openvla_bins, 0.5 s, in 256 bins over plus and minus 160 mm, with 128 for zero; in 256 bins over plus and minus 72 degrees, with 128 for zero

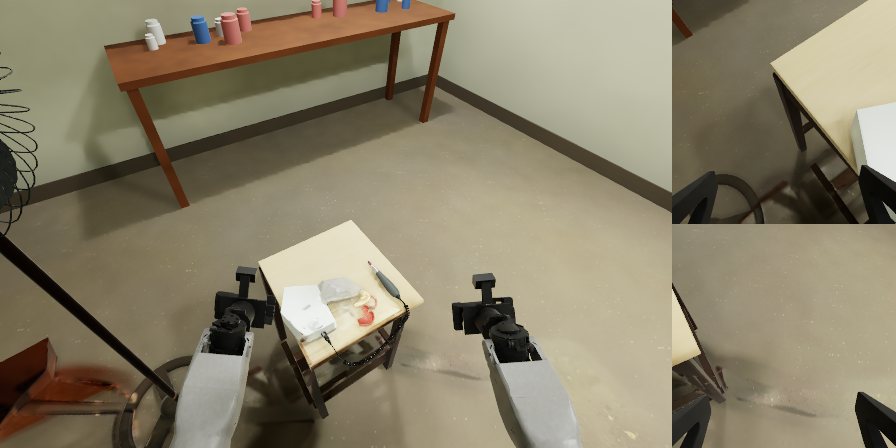R 348 202 833, 9 -14 99, 99 -12 -11, 89. L -215 187 835, -5 -14 99, 99 13 7, 89. Base. Camera 859, 0 -69 -72

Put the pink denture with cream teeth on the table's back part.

128 128 128 128 128 128 252 128 128 128 128 128 128 252 145 119 129
